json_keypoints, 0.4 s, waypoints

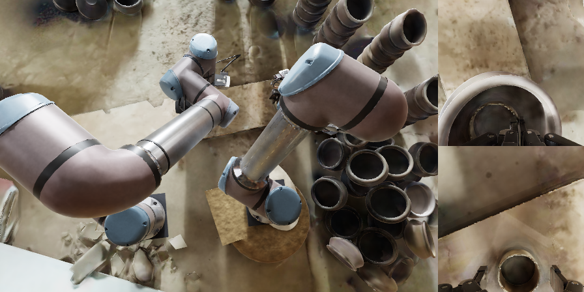R 421 -392 47, 0 0 -100, 30 95 0, 77. L 398 -25 189, -20 5 -98, -96 21 21, 4. Camera 77 4 1119, 16 -8 -98, -12 -99 6
{"right": {"points": [421.3, -392.3, 166.6, 406.3, -438.5, 46.6, 435.3, -345.6, 46.7]}, "left": {"points": [422.7, -30.4, 306.3, 387.0, -22.3, 191.4, 409.5, -27.2, 186.4]}}

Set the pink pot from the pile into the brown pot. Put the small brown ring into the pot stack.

{"right": {"points": [422.1, -391.2, 162.3, 415.1, -412.2, 42.3, 428.2, -369.9, 42.3]}, "left": {"points": [422.1, -29.3, 301.1, 380.2, -19.8, 187.6, 415.1, -27.5, 180.0]}}
